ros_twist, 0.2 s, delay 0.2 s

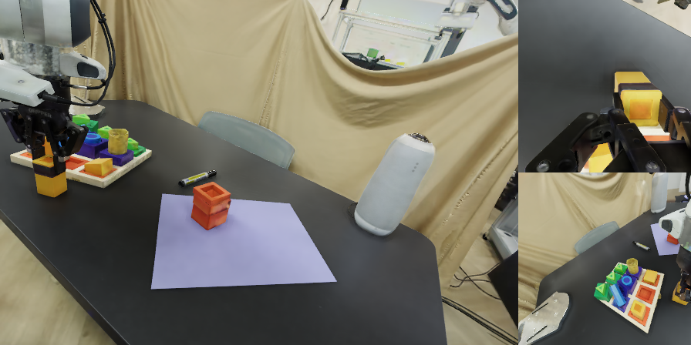R 330 202 64, 0 0 -100, -48 88 0, 35. Camera 147 -323 347, 81 42 -41, 54 -80 25

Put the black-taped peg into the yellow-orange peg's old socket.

twist: {linear: {x: 0.000, y: -0.002, z: 0.012}, angular: {x: 0.00, y: -0.02, z: 0.01}}
gripper: {position: 0.000}
